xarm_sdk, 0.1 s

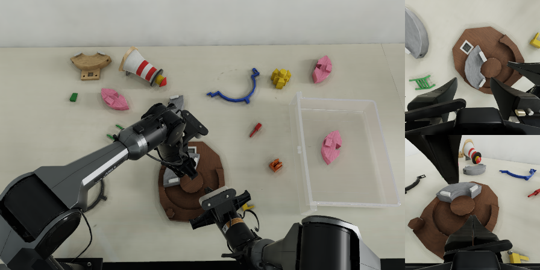R 206 -29 38, 74 38 -55, 44 -90 -3, 0. L 276 57 97, 1 0 -100, -76 -65 -1, 68. Camera 9 -10 834, 42 -1 -91, -1 -100 0
right.set_servo_cartesian([206.1, -29.2, 38.3, -177.1, -56.4, 23.9])
right.set_gripper_position(0)
left.set_servo_cartesian([275.6, 57.5, 96.6, -179.6, -0.6, -49.6])
left.set_gripper_position(588)

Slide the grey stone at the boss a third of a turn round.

right.set_servo_cartesian([196.1, -33.8, 24.0, -179.5, -53.1, 27.4])
left.set_servo_cartesian([278.7, 56.6, 89.1, -180.0, -0.6, -49.1])
left.set_gripper_position(592)
